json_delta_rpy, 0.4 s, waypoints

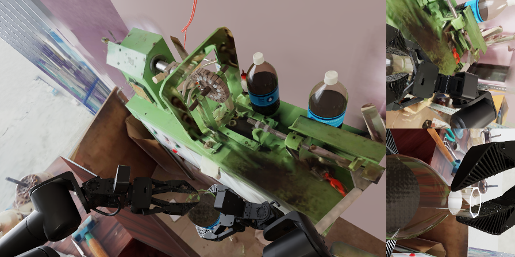R 290 176 190, -20 88 -42, 97 23 1, 93. L 300 151 307, 46 -72 -51, -84 -54 0, 25. Camera 210 -136 961, 34 49 -80, 49 -82 -30

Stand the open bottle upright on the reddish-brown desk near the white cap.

{"right": {"position": {"x": 3.6, "y": -17.5, "z": -5.3}, "rotation": {"roll": -1.3, "pitch": 0.7, "yaw": -1.1}, "grip": 1.00}, "left": {"position": {"x": -4.6, "y": 18.3, "z": 5.6}, "rotation": {"roll": -0.2, "pitch": -0.7, "yaw": 0.2}, "grip": 0.00}}
